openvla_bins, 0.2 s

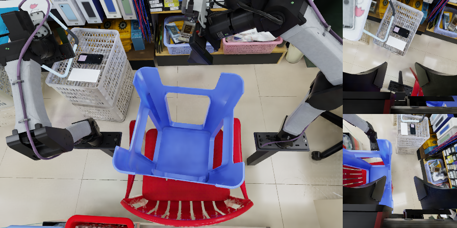R 64 -203 588, -76 5 65, 17 -95 28, 87. L -420 -222 743, -15 -38 91, 96 -26 5, 86. Camera 1281, -7 -42 -90

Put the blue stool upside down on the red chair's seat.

done
